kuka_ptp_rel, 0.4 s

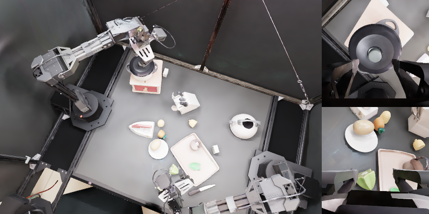R joints 38 32 -7 -46 81 82, -149 -30 100, 65 31 -69, 71 -59 40, 56. L joints 52 -5 6 0 88 -2, 257 272 227, -1 -1 -100, -62 -78 1, 56. Camera -175 27 1064, 29 10 -95, 34 -94 1

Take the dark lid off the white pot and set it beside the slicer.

R: PTP_REL {A1 0.01, A2 0.03, A3 -0.20, A4 0.02, A5 0.08, A6 -0.02}
L: PTP_REL {A1 0.15, A2 0.58, A3 3.29, A4 0.16, A5 -3.84, A6 -0.31}
